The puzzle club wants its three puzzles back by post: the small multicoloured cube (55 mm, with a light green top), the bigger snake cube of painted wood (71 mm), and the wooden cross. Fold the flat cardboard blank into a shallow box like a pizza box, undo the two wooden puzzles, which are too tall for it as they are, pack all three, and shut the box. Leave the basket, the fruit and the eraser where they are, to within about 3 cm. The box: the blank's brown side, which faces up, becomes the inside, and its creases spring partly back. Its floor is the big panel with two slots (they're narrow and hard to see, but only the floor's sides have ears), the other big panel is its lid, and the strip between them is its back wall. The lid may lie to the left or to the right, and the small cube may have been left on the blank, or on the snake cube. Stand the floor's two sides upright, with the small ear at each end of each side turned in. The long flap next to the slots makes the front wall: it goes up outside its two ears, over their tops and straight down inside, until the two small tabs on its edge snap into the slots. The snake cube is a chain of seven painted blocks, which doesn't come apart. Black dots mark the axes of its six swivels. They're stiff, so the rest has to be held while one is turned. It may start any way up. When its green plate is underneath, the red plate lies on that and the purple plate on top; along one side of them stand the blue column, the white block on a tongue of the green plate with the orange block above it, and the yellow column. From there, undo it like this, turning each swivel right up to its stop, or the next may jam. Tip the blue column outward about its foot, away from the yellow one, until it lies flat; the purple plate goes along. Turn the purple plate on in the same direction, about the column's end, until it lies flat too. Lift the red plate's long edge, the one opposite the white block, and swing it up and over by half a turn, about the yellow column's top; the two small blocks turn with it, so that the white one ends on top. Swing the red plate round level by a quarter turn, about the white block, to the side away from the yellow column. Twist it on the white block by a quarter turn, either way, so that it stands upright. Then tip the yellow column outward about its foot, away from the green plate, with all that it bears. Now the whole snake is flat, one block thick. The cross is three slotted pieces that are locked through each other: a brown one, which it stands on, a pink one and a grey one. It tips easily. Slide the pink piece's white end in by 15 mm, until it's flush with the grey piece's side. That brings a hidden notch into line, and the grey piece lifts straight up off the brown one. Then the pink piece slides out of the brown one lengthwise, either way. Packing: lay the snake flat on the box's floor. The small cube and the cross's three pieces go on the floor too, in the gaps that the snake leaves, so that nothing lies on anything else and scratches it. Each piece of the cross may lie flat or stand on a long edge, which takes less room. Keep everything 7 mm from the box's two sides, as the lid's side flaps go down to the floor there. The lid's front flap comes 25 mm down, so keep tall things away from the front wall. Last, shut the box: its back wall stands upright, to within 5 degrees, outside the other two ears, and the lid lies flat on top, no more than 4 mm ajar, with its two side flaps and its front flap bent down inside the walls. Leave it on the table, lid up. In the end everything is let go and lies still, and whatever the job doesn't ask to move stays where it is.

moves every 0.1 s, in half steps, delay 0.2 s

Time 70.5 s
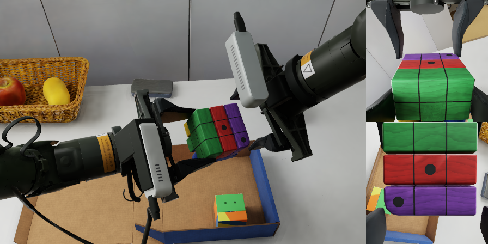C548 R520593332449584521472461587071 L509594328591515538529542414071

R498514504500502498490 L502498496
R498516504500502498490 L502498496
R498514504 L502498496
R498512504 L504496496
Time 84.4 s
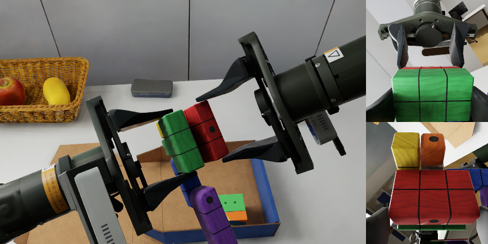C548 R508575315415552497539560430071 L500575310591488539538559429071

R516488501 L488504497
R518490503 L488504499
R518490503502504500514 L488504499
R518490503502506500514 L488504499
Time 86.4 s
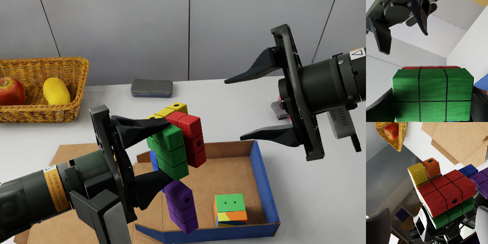C548 R517581329417553519522561424068 L497590318587510549508594467071

R498552560470542502495 L502548558538500559490
R496550554468542506500 L500546558538502561490
R493546544463540507495 L498542554540506561490
R491546537461540509500 L496540552540508561490
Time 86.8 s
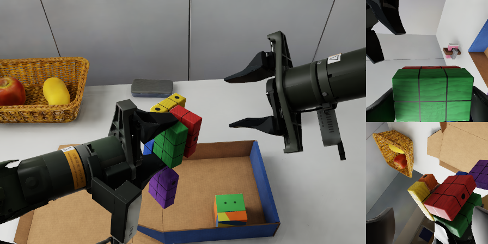C548 R518589339423557529502548412061 L496598328580526555477596487071

R488544527459538511494 L497536548540512559490
R488546521455538513500 L495534546540514559490
R485550513451538515493 L499532540540516557490
R483552507449538514495 L502532534540520555490
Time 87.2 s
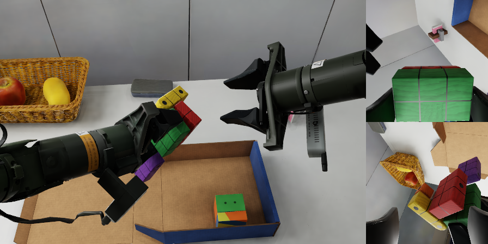C548 R517595343426559533481528406054 L495603336572538558448585508071

R482550505457532511492 L510524525531520542490
R482546505465526508494 L519514517524518532490
R486532503478516504500 L517506509513512519490
R492520503488510503500 L512504505507508511490
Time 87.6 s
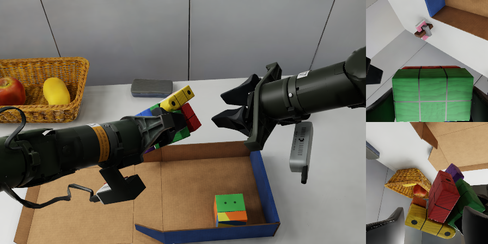C548 R515601344428562531464506407045 L495607341568544558433569526071

R494512502494504502500 L506504502504504506490
R496510502 L504504502504502506490
R496510502 L504502502504502506490
R496512500 L504504502
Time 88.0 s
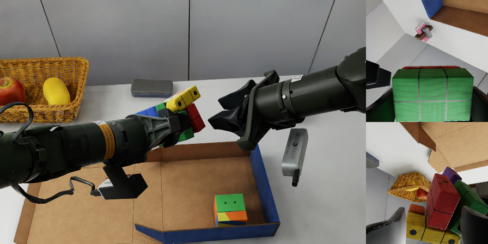C548 R514603344428563531460500408044 L496607341569545557431565531071

R496508500 L502502504
R498504500
hold
hold
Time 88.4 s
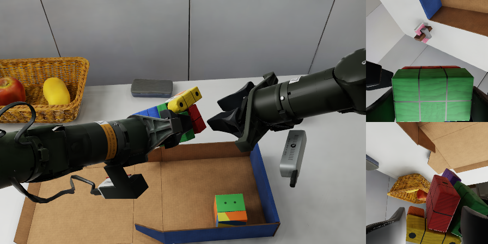C548 R514604344429563531459498409044 L496608341568546557430564532071

hold
hold
R494500498494508502500
R490498497488514503500
R484494493475524508489
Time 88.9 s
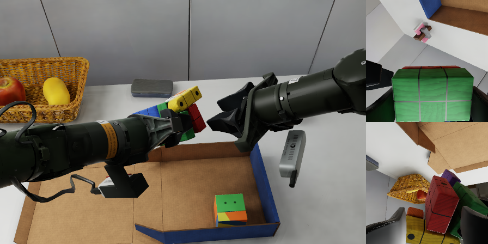C548 R513604344429563531459498409044 L497608341568546557430564532071

R480490493469532514489
R478492498475528514493
R476494506485520513500
R483496509493510508500
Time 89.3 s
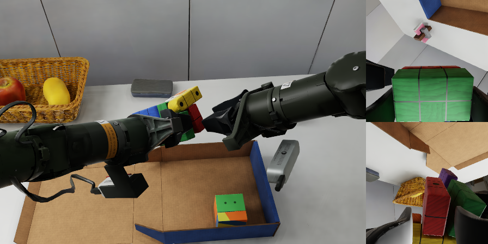C548 R510605342430564531446481418033 L497608341568546557430563532071

R491494509498506504500
R495490508
R496490506
R498490506
